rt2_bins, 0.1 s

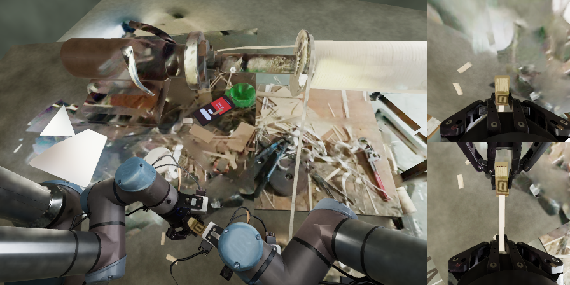R 97 -34 19, 0 -1 -100, 89 -45 0, 14. L 160 94 19, -19 -38 -91, 90 -43 0, 34. Camera 56 -22 759, 47 12 -87, 12 -99 -7

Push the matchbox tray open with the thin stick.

0 129 127 134 128 128 128 218 128 128 130 128 128 128 106
